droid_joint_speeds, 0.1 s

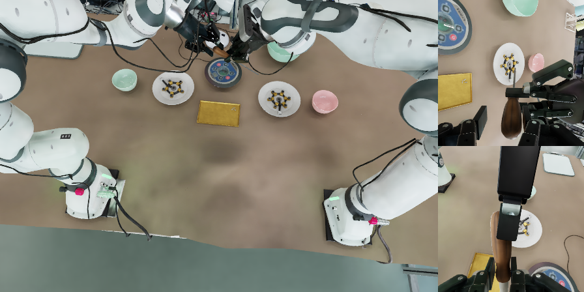R joints 38 10 5 -113 54 142 -95, 453 10 324, -1 69 -72, 98 14 11, 24. L joints 17 1 -56 -121 -54 139 -3, 451 55 355, 1 -70 -71, 2 -71 70, 49. Camera -230 -12 1044, 40 3 -92, 9 -100 1

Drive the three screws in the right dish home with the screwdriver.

[0.00, 0.00, 0.00, 0.00, 0.00, 0.00, 0.00, 1.00, 0.00, 0.00, 0.00, 0.01, 0.01, -0.01, -0.01, 0.45]
